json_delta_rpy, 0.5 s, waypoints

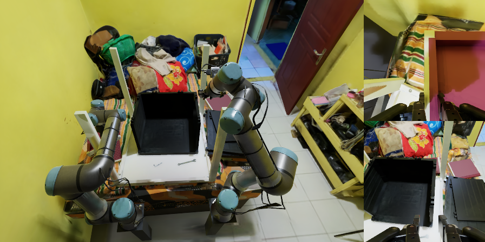R 371 -193 712, 54 8 -84, 6 -100 -6, 32. L 421 479 279, -31 9 -94, 91 32 -27, 22. Camera -314 -10 1328, 65 -5 -76, -7 -100 0

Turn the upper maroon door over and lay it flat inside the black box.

{"right": {"position": {"x": -6.5, "y": 129.4, "z": -111.3}, "rotation": {"roll": 11.8, "pitch": -24.0, "yaw": 15.4}}, "left": {"position": {"x": 13.5, "y": -85.1, "z": 162.5}, "rotation": {"roll": -21.9, "pitch": -9.0, "yaw": -16.0}, "grip": 0.00}}
